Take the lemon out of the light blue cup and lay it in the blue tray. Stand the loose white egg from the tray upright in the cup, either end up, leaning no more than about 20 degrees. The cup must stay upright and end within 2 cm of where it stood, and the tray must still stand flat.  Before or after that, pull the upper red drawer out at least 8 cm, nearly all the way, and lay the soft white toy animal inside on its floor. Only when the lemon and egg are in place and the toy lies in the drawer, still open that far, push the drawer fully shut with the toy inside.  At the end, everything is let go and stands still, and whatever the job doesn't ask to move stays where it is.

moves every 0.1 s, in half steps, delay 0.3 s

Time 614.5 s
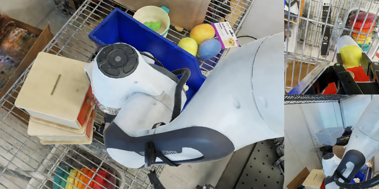C567 R481688313487599504473500404037e572552269

R498496502
R498492502
R498478502
R498464502
R500438502
R504416502
R522390509502494500490
R539370518504488498490
R558364543516466497490
R573366562524448495490
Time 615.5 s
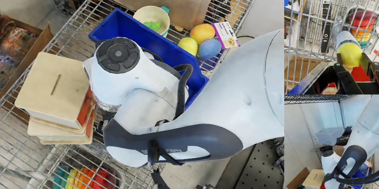C567 R481683314486599504474500404037e573550268

R575390586534430494490
R570414602538420494490
R553448623540414496490
R536474638542412498490
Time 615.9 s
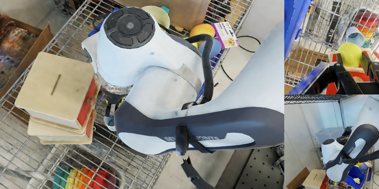C567 R486664320485598511489509401037e583538267

R523492652544410498490
R515500655544410498490
R498522646540420500490
R484542639536428500490
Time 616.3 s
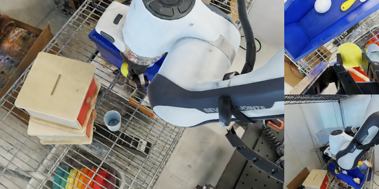C567 R495655338480595523530528409037e591533270

R457584618526450501490
R432618604518468501490
R417638589510482503490
R407648581508488502490
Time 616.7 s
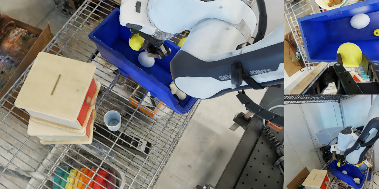C567 R499657357471591531561543433037e593537280

R412634575506492504490
R420618574506494504490
R432592568506496504490
R440572563508496504490
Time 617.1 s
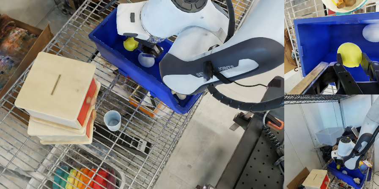C567 R493675366469590531568544441037e586552290

R451552553506498504490
R457540546506496502490
R466526538506496502490
R472518530
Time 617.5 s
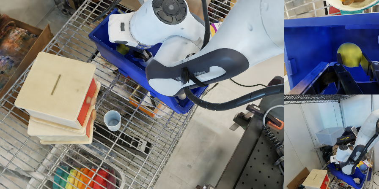C567 R487689372468590531568544441037e580567295

R479512525
R481508521
R483504519504498500516
R485504519502498500516
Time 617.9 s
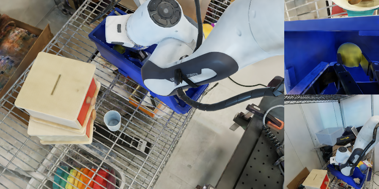C567 R484693374467589532567546442037e579572297

R485504517502498500516
R487506517502498500509
R493496512
R500484504
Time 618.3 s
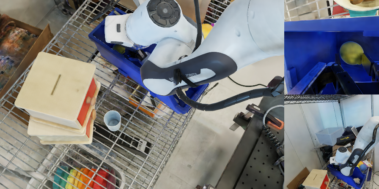C567 R484693375466589532567546442047e578573297

R517462489498500494500
R531440476495500488500
R560434459486502469526
R585434445479502451526
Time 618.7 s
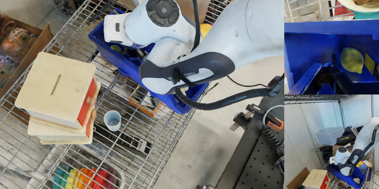C567 R483693376466588533567547443053e578574297

R602442434473504438523
R608448428470504432513
R592460439475504443500
R570470458483502455500
